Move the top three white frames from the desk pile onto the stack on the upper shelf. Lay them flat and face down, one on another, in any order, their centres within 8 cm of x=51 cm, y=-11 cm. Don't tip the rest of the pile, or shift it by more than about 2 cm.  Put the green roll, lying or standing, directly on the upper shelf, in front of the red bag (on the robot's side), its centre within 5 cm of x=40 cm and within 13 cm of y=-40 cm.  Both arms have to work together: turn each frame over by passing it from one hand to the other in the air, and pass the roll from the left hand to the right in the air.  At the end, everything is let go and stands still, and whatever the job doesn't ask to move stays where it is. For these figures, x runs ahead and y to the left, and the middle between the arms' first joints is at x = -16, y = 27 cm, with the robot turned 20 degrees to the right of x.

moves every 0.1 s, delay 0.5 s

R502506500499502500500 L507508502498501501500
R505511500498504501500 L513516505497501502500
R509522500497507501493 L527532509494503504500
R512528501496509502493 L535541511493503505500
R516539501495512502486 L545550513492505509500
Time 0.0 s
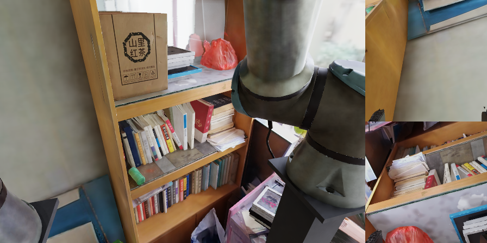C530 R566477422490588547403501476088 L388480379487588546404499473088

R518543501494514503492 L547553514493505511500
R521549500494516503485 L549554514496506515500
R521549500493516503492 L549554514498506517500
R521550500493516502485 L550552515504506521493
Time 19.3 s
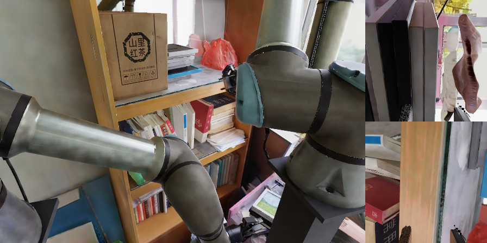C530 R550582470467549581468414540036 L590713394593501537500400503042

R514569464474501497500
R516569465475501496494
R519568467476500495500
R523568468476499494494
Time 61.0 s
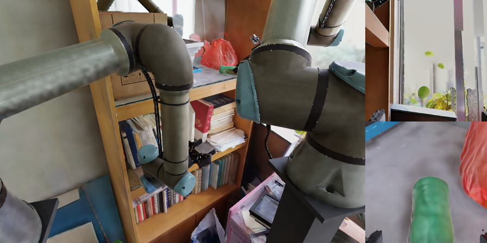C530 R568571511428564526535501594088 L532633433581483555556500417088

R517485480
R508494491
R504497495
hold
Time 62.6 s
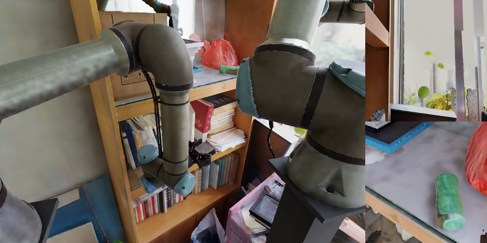C530 R583556496428565527535500594088 L532633433581483555556500417088

hold
hold
hold
hold
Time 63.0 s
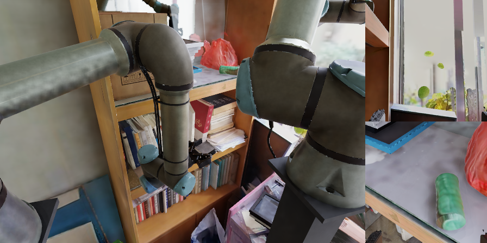C530 R583556496428565527535500594088 L532633433581483555556500417088

done
